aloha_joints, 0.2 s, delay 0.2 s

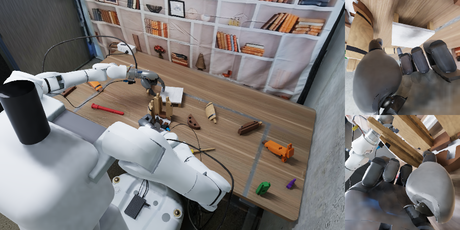R joints -39 -51 -65 -106 -156 -9 -11, 456 43 55, 96 29 -4, 29 -96 -6, 44, tips -65 -137 233, -62 -192 232, -28 -136 138, -7 -141 132, 7 -152 120. L joints 17 45 54 -72 15 -27 -12, 600 81 102, -11 -46 -88, 97 -25 1, 47, tips -69 138 222, -69 197 222, -32 148 126, -15 158 120, 5 162 111. Camera -231 -439 965, 60 31 -73, 46 -89 0
[0.288, 0.784, 0.936, -1.258, 0.255, -0.470, -0.216, 0.50, -0.069, 0.138, 0.222, -0.069, 0.197, 0.222, -0.032, 0.148, 0.126, -0.015, 0.158, 0.120, 0.005, 0.162, 0.111, -0.673, -0.893, -1.131, -1.850, -2.722, -0.158, -0.196, 0.46, -0.065, -0.137, 0.233, -0.062, -0.192, 0.232, -0.028, -0.136, 0.138, -0.007, -0.141, 0.132, 0.007, -0.152, 0.120]

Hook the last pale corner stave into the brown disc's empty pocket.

[0.288, 0.784, 0.936, -1.258, 0.255, -0.470, -0.216, 0.52, -0.069, 0.139, 0.222, -0.069, 0.197, 0.222, -0.032, 0.148, 0.126, -0.015, 0.158, 0.120, 0.005, 0.162, 0.111, -0.719, -0.959, -1.134, -1.919, -2.735, -0.172, -0.156, 0.50, -0.065, -0.137, 0.233, -0.062, -0.192, 0.232, -0.028, -0.136, 0.138, -0.007, -0.141, 0.132, 0.007, -0.152, 0.120]
